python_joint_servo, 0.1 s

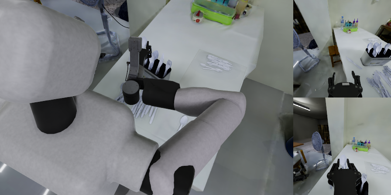R joints 72 23 -108 -111 65 -16 -79, 484 61 278, 96 28 -3, 28 -96 -2, 30. L joints 8 18 -19 -116 2 53 -43, 465 314 146, 77 -24 -59, -28 -96 3, 70. Camera -64 -215 839, 47 22 -85, 43 -90 0
right.servo_j([1.256, 0.393, -1.893, -1.936, 1.141, -0.285, -1.387])
right.gripper.move(0.030)
left.servo_j([0.139, 0.317, -0.340, -2.018, 0.036, 0.926, -0.743])
left.gripper.move(0.070)

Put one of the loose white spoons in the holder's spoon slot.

right.servo_j([1.157, 0.297, -1.799, -1.772, 1.052, -0.240, -1.369])
right.gripper.move(0.000)
